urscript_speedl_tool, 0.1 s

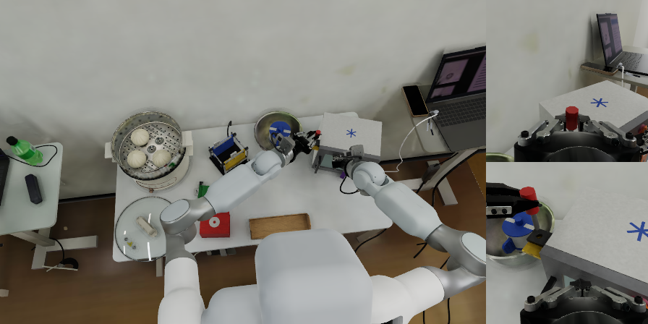R 347 1228 616, -13 75 65, 98 0 21, 0. L 270 1142 671, 70 34 63, 66 0 -75, 18. Camera 1409, -2 90 43, 100 2 0

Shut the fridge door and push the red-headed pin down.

speedl(in_tool([0.000, 0.000, 0.000, 0.00, 0.00, 0.00]), a=5) # right
rq_move(255) # right
speedl(in_tool([-0.032, -0.003, 0.005, 0.00, 0.00, 0.00]), a=5) # left
rq_move(255) # left
